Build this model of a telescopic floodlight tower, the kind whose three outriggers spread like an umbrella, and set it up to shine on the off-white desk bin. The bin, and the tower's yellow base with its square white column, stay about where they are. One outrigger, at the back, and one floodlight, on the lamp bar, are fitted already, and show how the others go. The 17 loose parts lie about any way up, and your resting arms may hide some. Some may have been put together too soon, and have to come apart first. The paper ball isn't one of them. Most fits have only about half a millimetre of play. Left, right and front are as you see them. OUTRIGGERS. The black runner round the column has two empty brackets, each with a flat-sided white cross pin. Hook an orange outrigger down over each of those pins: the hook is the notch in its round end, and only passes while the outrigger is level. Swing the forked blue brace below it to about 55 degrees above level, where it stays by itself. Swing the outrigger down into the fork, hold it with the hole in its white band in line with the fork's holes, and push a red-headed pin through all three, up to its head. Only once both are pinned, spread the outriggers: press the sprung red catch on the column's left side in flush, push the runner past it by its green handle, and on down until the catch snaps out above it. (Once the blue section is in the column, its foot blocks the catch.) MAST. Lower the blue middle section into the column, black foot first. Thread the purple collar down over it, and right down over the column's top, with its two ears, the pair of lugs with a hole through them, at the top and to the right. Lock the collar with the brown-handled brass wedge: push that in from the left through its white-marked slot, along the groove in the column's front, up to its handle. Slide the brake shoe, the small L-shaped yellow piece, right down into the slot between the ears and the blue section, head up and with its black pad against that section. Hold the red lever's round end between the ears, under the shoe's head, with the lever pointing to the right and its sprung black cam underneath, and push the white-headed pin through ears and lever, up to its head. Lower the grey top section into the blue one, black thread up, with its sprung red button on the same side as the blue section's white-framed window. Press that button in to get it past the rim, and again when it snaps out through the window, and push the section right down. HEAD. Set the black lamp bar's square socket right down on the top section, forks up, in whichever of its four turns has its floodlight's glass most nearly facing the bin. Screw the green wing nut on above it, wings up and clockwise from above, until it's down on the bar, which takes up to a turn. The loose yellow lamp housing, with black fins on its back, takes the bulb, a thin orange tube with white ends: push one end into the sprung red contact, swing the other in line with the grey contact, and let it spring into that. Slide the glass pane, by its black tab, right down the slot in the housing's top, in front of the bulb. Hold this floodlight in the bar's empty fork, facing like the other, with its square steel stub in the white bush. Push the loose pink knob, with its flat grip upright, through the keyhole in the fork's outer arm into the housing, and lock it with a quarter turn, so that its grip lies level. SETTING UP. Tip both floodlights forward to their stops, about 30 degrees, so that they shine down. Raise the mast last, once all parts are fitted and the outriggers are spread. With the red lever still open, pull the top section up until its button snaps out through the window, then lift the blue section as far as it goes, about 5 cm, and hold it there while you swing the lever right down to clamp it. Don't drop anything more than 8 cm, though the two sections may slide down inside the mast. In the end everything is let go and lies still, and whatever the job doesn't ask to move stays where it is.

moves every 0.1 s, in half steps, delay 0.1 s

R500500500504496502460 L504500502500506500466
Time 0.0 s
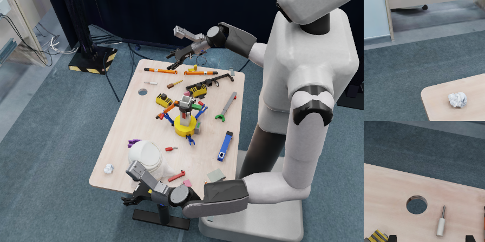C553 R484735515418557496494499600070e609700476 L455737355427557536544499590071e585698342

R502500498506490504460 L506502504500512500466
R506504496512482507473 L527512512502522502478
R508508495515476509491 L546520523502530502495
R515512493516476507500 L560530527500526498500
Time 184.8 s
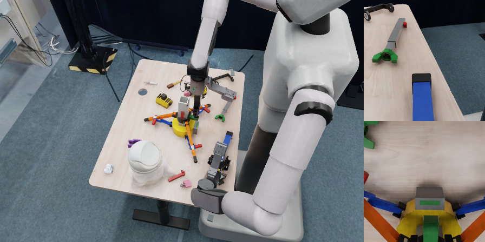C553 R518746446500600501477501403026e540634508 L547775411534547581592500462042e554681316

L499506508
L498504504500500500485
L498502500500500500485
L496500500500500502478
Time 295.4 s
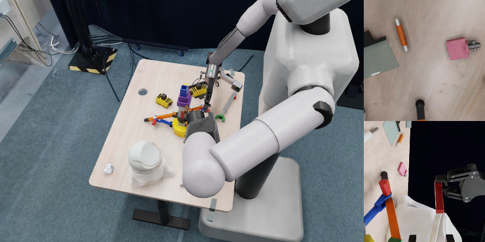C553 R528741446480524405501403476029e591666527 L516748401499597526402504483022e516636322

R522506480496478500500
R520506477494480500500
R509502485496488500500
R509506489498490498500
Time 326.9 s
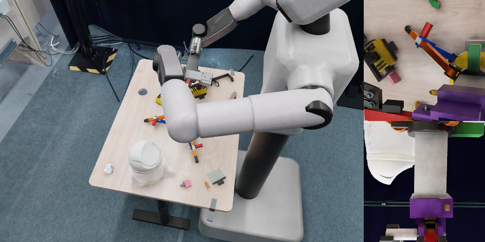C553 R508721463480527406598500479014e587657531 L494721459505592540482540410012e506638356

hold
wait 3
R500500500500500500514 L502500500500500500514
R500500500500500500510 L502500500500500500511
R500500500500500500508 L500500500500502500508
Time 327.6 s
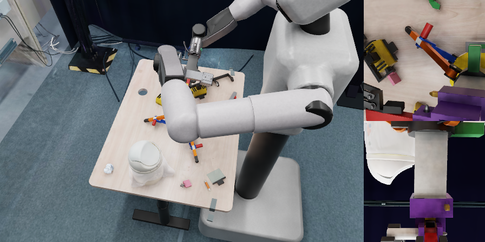C553 R508721463480527406598500479019e587657531 L495721459505592540482540410018e506638356

L496500500
L494500498
L494500498
L494500498
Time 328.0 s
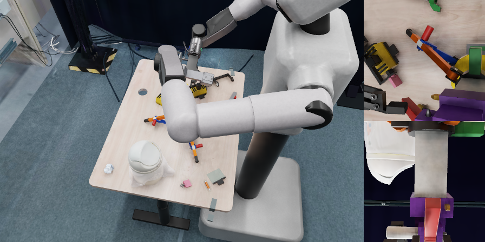C553 R508721463480527406598500479023e587657531 L495721459506592540481540410022e506638356

L494500498
L494500498
L494500498
L494500498
L494500498
L496500498
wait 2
R505496518 L498486494
R509492535500498498500 L497472488
R517498543503502492500 L497458484
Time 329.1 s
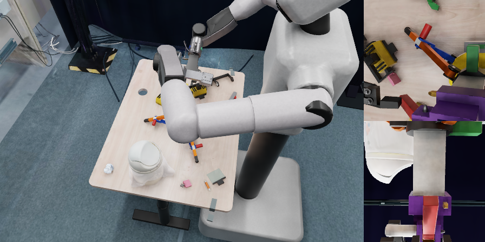C553 R509720466481527406598499480023e588656532 L494719458505592540481540410022e506637355

R523502540505508488500 L499454482
R540516525512512479511 L501472490
R551528510516514471511 L500490498
R558532502518512469507
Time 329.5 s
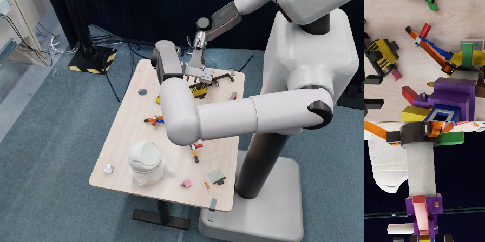C553 R515723471477537410595487471032e594650535 L494713455505592540481540410022e506634352

R558530504520510471500
R556528504524510476500
R552528504526508476500
R552526502528506478500
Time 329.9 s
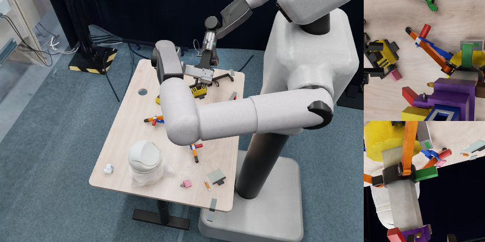C553 R525730473479557420588475460033e600642537 L494713455505592540481540410022e506634352

R548524502530506480500
R548520500531504482500
R546520499533502484500
R546520499533500486500
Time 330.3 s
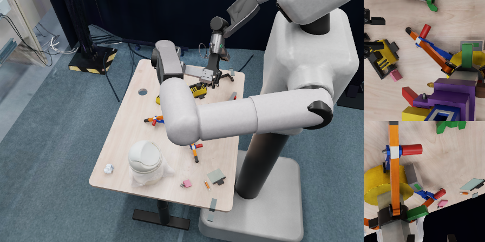C553 R535735475485577437583475450033e604637538 L494713455505592540481540410022e506634352

R544522499533498488500
R544522499533496490500
R544520499533496490500
R542520497533494492500
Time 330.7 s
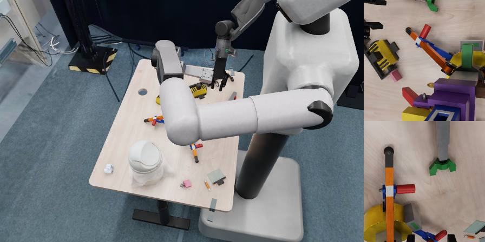C553 R544741477493591460581482444033e605636538 L494713455505592540481540410022e506634352

R541520493533490492500
R527512490518492495500
R523510488514492497500
R526514502520492497500
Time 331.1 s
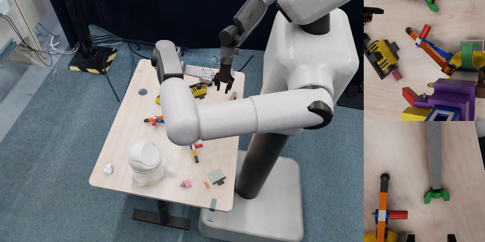C553 R549744478497598478583490445033e602640537 L494713455505592540481540410022e506634352

R529512492518492497500
R519508493510496499500
R515508491506494498500
R516508497510494499500e476502500
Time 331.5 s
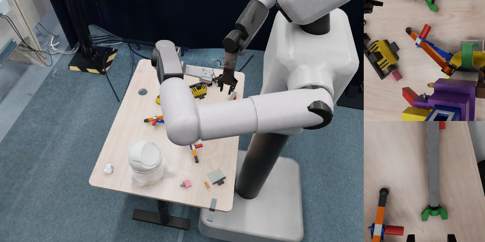C553 R553746478499599488585495448033e599642537 L494713455505592540481540410022e506634352

R517508493510494499500e470502500
R508504499510494499500
R508504499510494499500
R514506495510494499500
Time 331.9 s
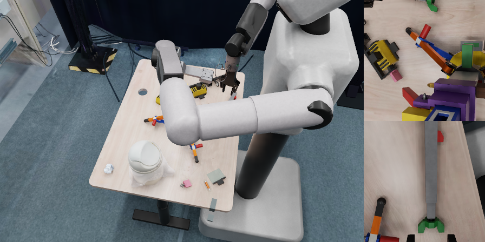C553 R556747479500600497587498450033e596643537 L494713455505592540481540410022e506634352

R511506493504496500500
R509502491e490498499
R504500496e490496501
hold
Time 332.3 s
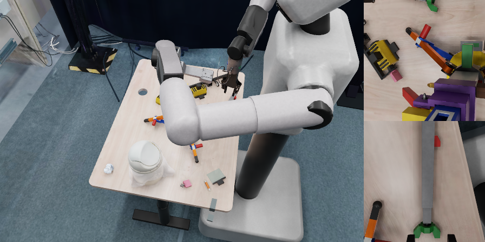C553 R557748478500600499588499452033e594645536 L494713455505592540481540410022e506634352

hold
hold
hold
R498522498
R498542498
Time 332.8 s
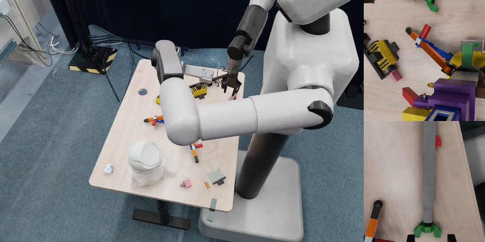C553 R556749478499600498588500452033e593645536 L494713455505592540481540410022e506634352

R500560500
R502568498
R502572498e459524487
R504566496500498500500e457520487
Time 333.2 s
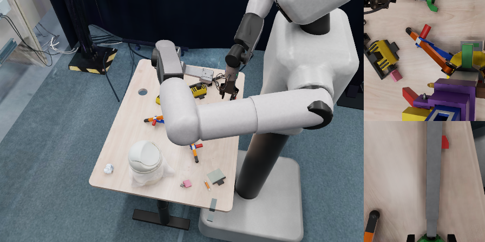C553 R557762477500600498587499451033e589650534 L494713455505592540481540410022e506634352

R496540504
R498532502
R498534500
R502534498e469508490
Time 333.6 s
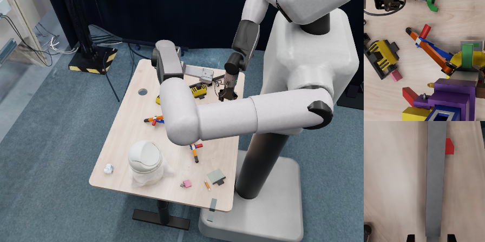C553 R556770477499600498588500452033e584653533 L494713455505592540481540410022e506634352

R502528498e465502491
R496520502
R494516502
R500512502
